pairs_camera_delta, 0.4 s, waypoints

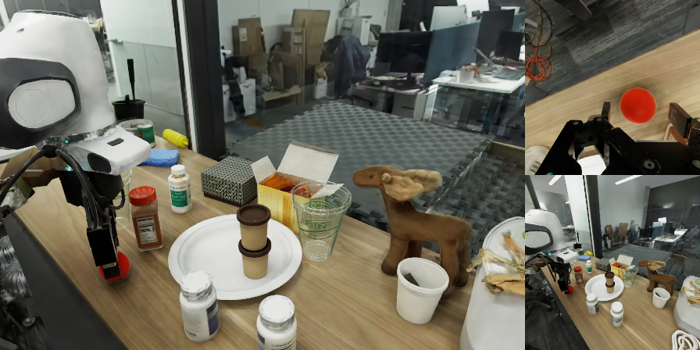R -231 129 549, 1 90 44, -37 -41 84, 68. Camera 392, -1 -90 -44

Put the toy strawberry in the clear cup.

rotation rx=+0.0 ry=-0.1 rz=-0.1 grip=-44
